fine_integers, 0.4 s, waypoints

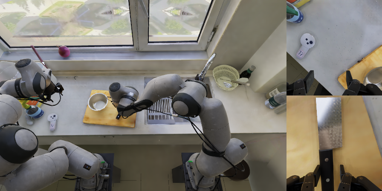R 388 181 262, 0 -1 -100, -46 -89 1, 42. L 394 589 476, 1 4 -100, 70 -71 -2, 66. Camera -99 19 1387, 48 0 -88, -1 -100 0
38757,18142,26224,30418,-7444,105,4199,39375,58911,47570,-28752,-11830,-405,6623

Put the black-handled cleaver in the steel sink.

39059,19096,25631,30524,-7512,-33,26,39398,58901,47627,-28754,-11853,-416,6694
